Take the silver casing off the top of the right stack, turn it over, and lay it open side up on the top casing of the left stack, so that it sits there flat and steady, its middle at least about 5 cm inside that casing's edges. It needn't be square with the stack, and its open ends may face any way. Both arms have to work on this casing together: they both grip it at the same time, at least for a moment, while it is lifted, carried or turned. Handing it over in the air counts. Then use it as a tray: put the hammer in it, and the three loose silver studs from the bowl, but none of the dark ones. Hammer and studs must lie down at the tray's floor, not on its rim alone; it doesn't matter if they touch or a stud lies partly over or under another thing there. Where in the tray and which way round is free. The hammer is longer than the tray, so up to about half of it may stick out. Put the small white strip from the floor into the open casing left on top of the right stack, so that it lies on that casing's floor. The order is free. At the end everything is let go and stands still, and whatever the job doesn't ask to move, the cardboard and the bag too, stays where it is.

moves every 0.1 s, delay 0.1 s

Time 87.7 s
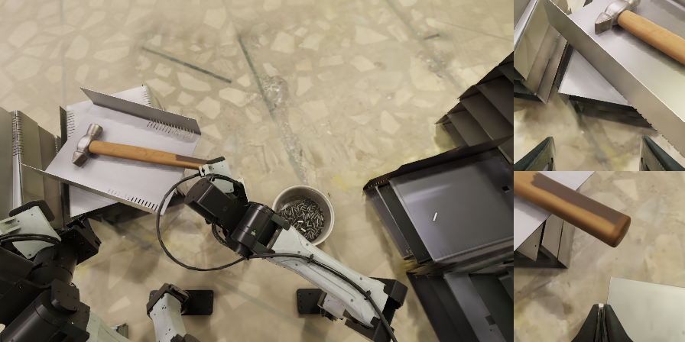C566 R472650302465571562591509541004 L406625275457561567585501553055

R440499512511481503498 L505501502501503499500
R439499514511481504498 L502502501
R440500515511481504498
R441501518510481504498
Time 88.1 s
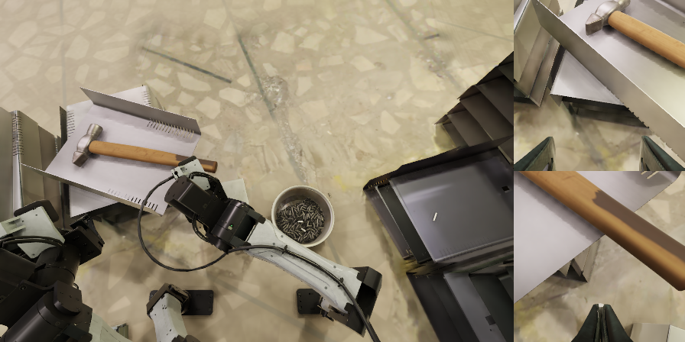C566 R457651305456566560583505556004 L407626275460560569587500550055

R442501520510482504498
R445501520510483504498
R451504520508486503498
R455507519507489503498
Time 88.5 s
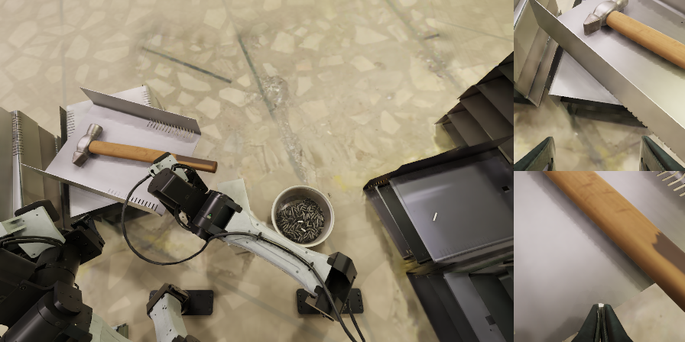C566 R444653309447563557574502567004 L408626275461560570587500549055

R460510517505492503498
R464514515504494503498
R470512513503496503498
R474509511503497503498
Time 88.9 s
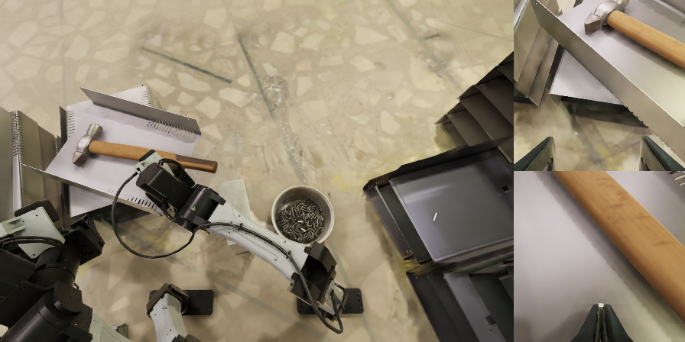C566 R434656313443561555569500572004 L408626275460560569587500550055

R481504509503497504514
R484502507503497504500
R489499504503497504513
R493499503502497503500
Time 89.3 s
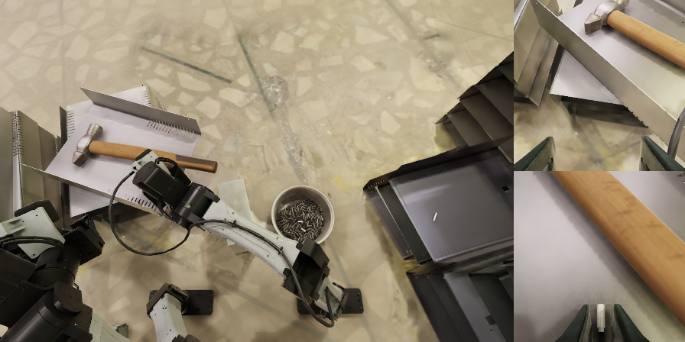C566 R431658314443561555569500572017 L408626275460560569587500550055

R502494500502497503500
R510490497502497502500
R521483491502497502500
R527473487502496502500
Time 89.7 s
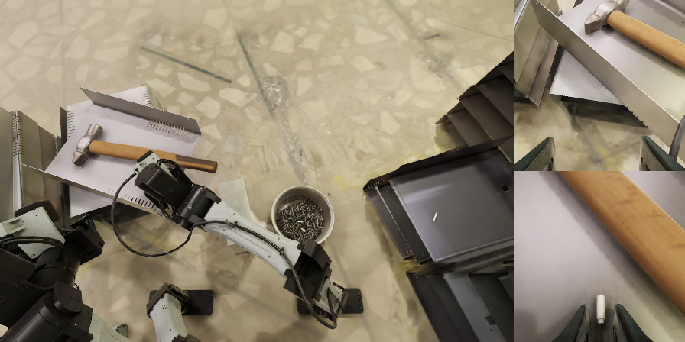C566 R433659313443562554569499573018 L408626275460560569587500550055

R533472482501493500500
R535477481500492498500
R538488482499491495500
R538496482498490492500
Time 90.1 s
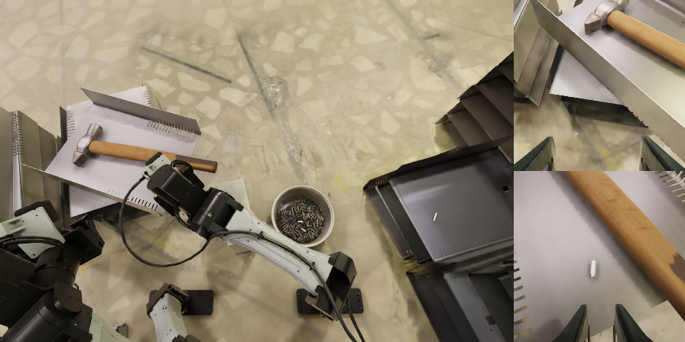C566 R443649307440561552565499576018 L408626275460560569587500550055

R539501484497489491500
R541502486496488491500
R543503488496488491500
R544502489495487491500
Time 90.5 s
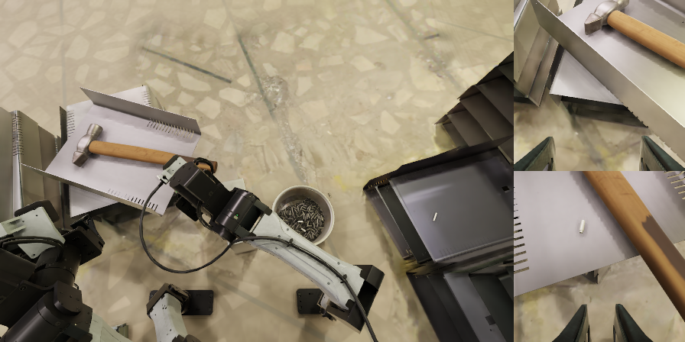C566 R457647303442567546560497580018 L408626275460560569587500550055

R543504490495486491500
R543506490495486491500
R542508491495485491505
R542509491495485491505
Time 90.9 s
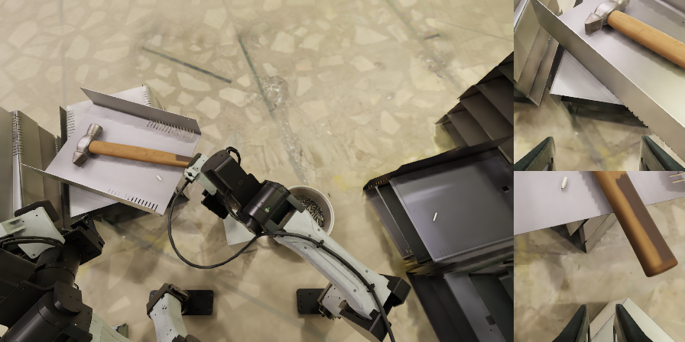C566 R472645302445574539553495584019 L407626275460560569587500550055

R542511491494484491500
R541512491494484491500
R540514491495484492500
R539513491496483493500
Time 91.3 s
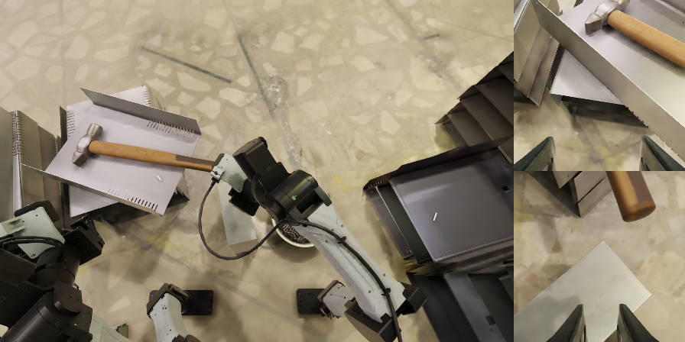C566 R487648301451582529545495589023 L407626275460560569587500550055

R538516491496483493500
R537521490495483492500
R535528490494483492500
R533532490494483492500
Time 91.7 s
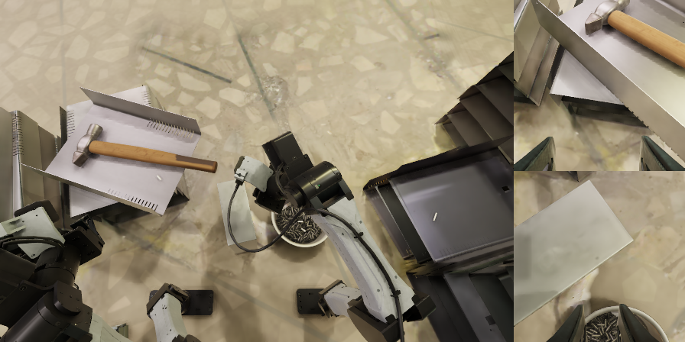C566 R501652301456587522536495593023 L407626275460560569587500550055

R531534490495484493500
R529534490496484494500
R526535490497485494500
R525536492497486495500
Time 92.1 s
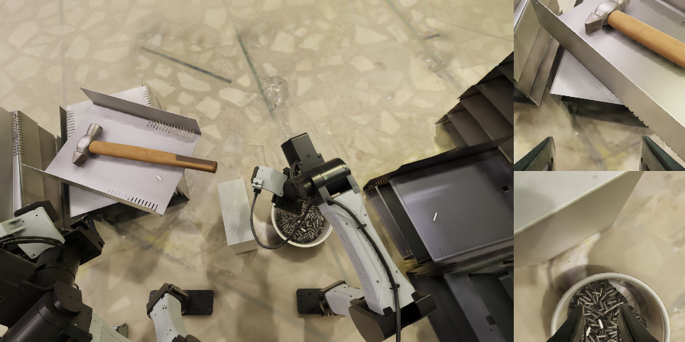C566 R512662299463592512525497597023 L407626275460560569587500550055

R523538493498486495500
R523539496499487494500
R522540498500488494500
R521540499500488494500
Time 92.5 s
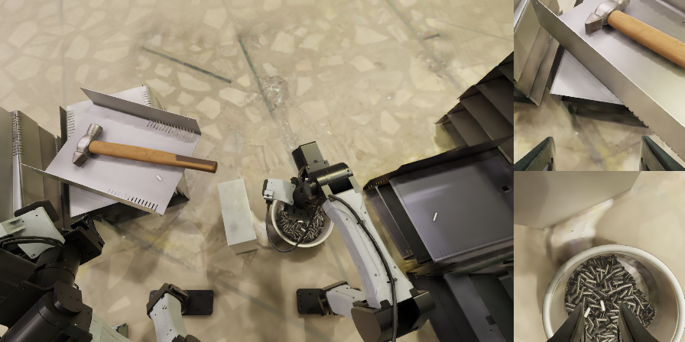C566 R521674296470595504515501599023 L407626275460560569587500550055

R521541500501489494500
R521542500501489494500
R521542500501489494500
R520539501501490495500
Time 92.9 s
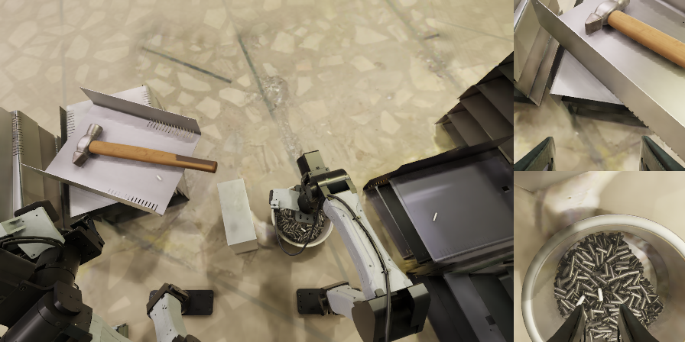C566 R528686295477597500506501600023 L407626275460560569587500550055

R514529502501492497500
R510527503502493498505
R506527503503494499505
R506528501502495500500
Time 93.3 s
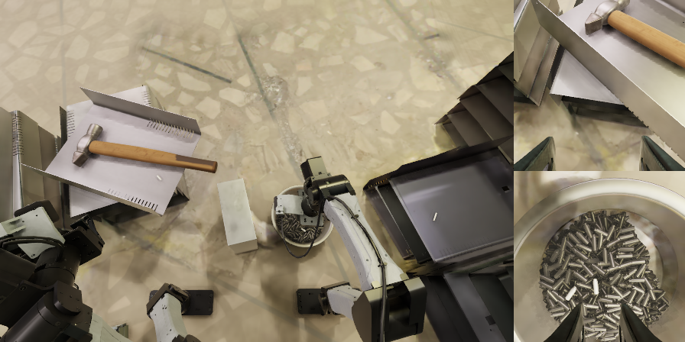C566 R532694295482598501500499600026 L407626275460560569587500550055

R505523501502497500500
R503518503503497501500
R501516503503498502500
R500516501502498502500
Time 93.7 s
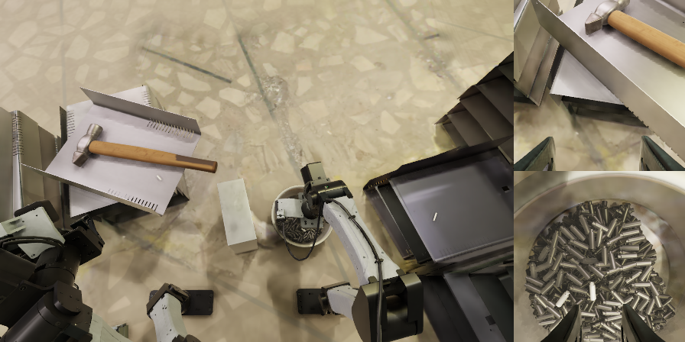C566 R533700295483599503498497600027 L407626275460560569587500550055

R500515501502499502500
R500514500502499502500
R500512500502499502500
R500511500502499502500
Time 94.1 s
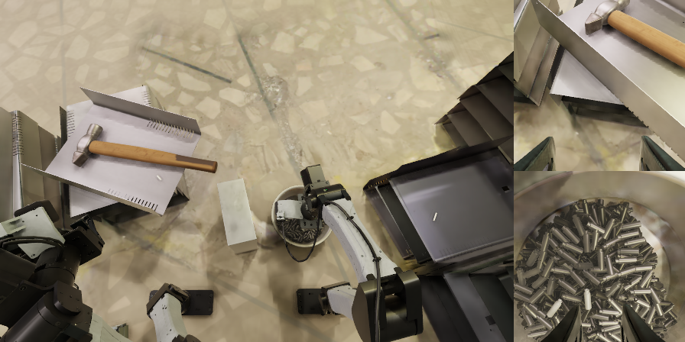C566 R534703296483598505497494600027 L407626275460560569587500550055

R500509499
R500507498
R500506497
R500505497
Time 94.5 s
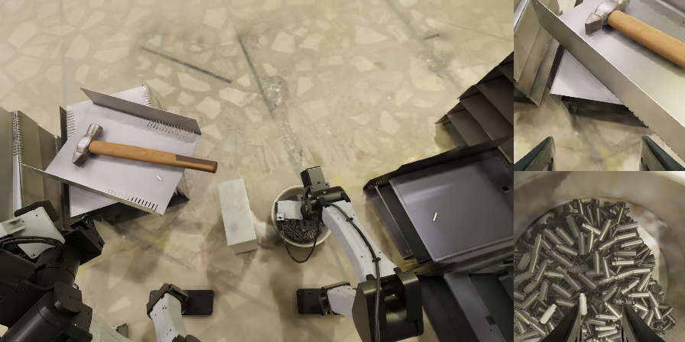C566 R533705297483598508497492600027 L407626275460560569587500550055

R501505496
R501506495498499502500
R500505496
R499503497
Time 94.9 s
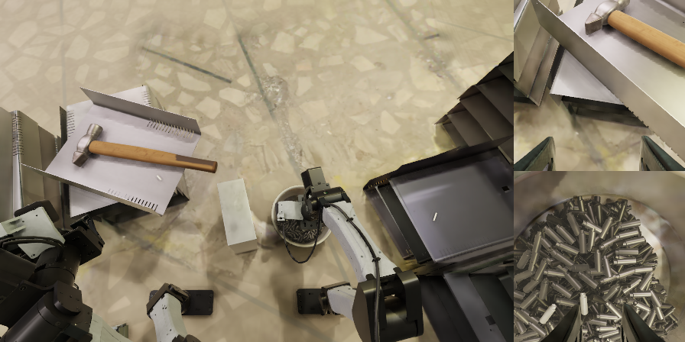C566 R534705297483598508497492600027 L407626275460560569587500550055

R497501499
R498501499
hold
hold
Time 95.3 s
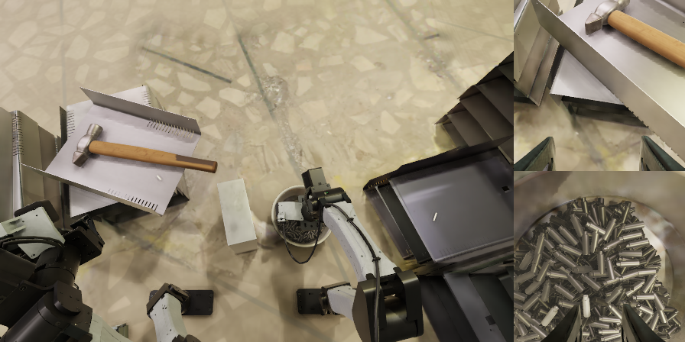C566 R534706296481598507497492600027 L407626275460560569587500550055

hold
hold
R501503498499499499500
R503505497498498499500
R504507495497498499500
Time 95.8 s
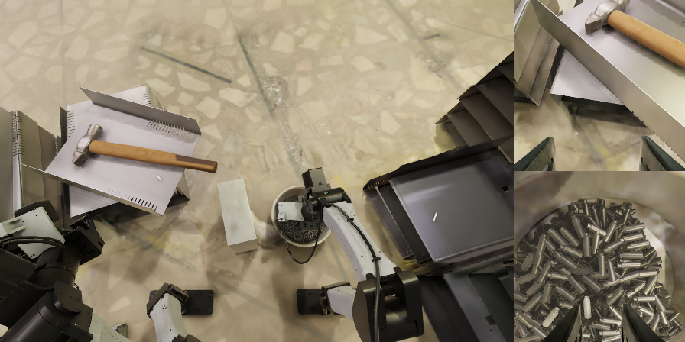C566 R534706296481598507496493600027 L407626275460560569587500550055

R504509495497498498500
R503509495496498498500
R502507497497498499500
R502504498
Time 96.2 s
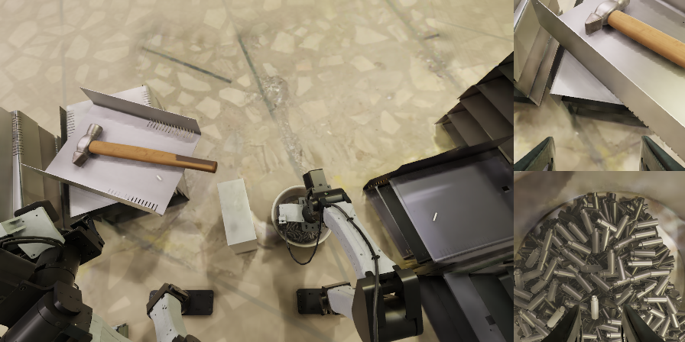C566 R534708295481598504494495600027 L407626275460560569587500550055

R501503499
R501502499
R500502499
R501502499
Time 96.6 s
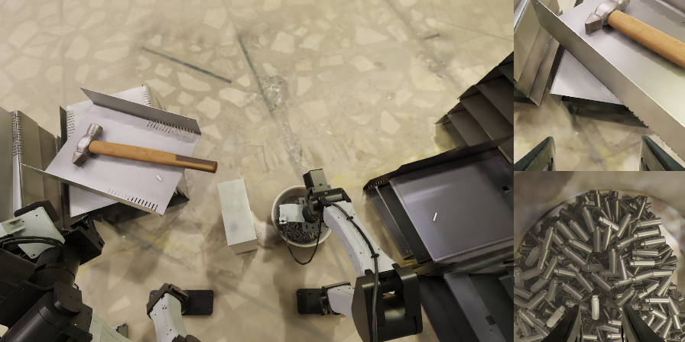C566 R535708294481598504494495600027 L407626275460560569587500550055

hold
hold
R500503498498500499500
R501506497497500499500
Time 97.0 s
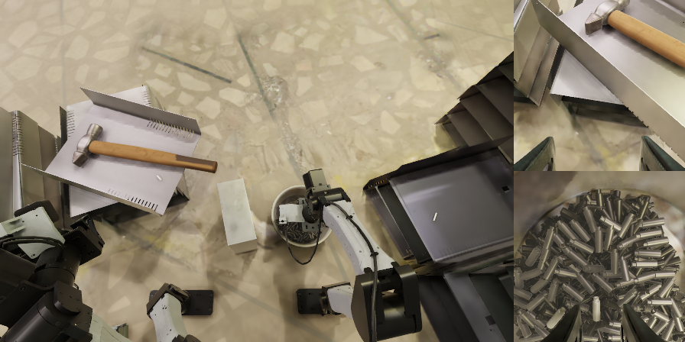C566 R535709294481598503493496600027 L407626275460560569587500550055

R501506498497500499500
R501506497497500499500
R501507497496500499500
R501505497497500499500
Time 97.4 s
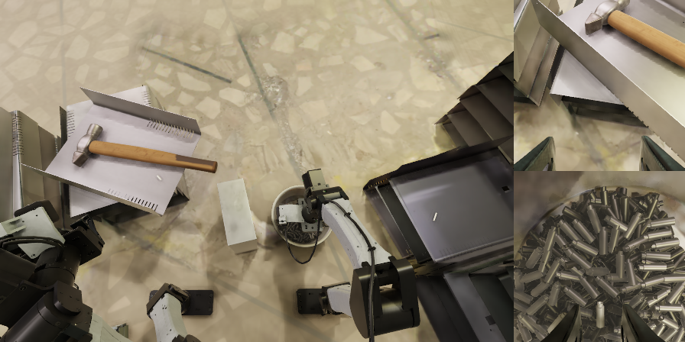C566 R535710294482598500493499600027 L407626275460560569587500550055

R501506497497500499500
R501508497496500499500
R500500500500500500500
hold
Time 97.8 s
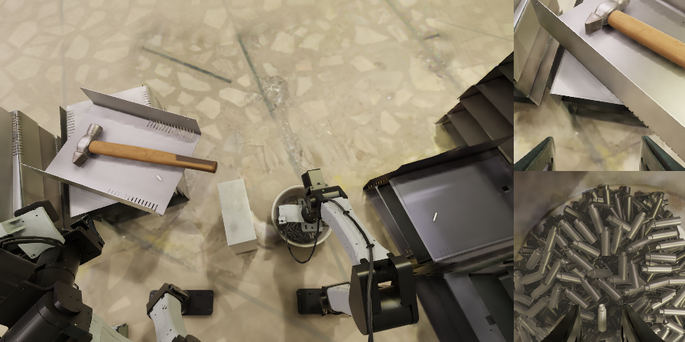C566 R535711294482598498493501600027 L407626275460560569587500550055

R500499499
hold
R500497499
R501497499
R501496499
R501496499
R501496499
R500496499500500500473
R500496499500500500473
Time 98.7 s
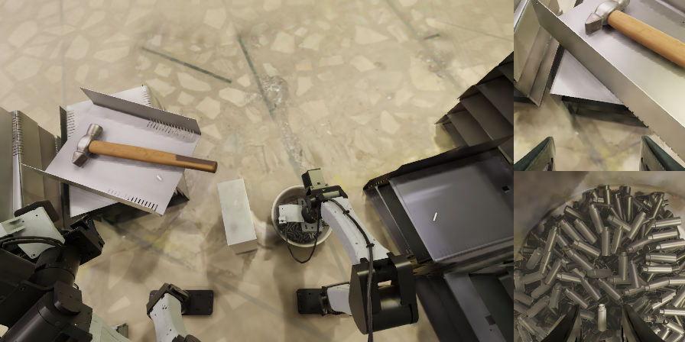C566 R535711293482598498493501600019 L407626275460560569587500550055

R500496500500500500490
R500496501
R500496502
R500496503
